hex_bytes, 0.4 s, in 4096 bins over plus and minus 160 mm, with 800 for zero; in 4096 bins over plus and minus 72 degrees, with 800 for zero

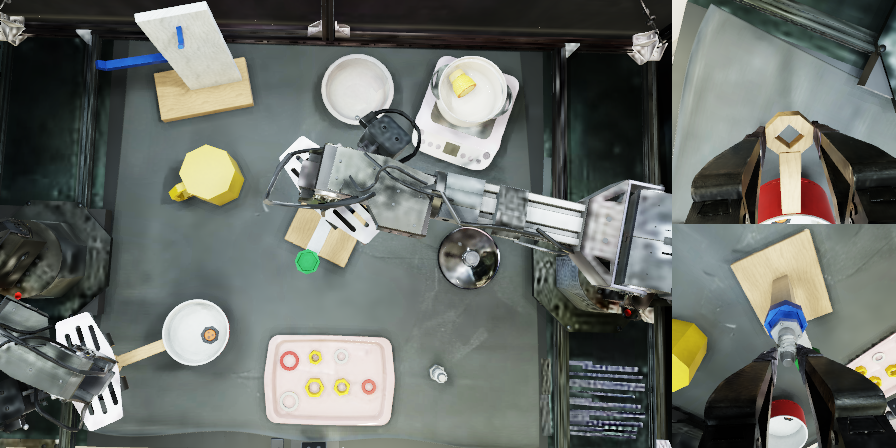R -2 672 85, 0 100 0, 70 0 -72, 14. L -344 749 -157, -28 95 -16, -38 5 92, 36. Camera 860, 1 100 9, 100 -1 0

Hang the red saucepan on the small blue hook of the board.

800800800800800800FFF6C37003FDA079A46A5FFF
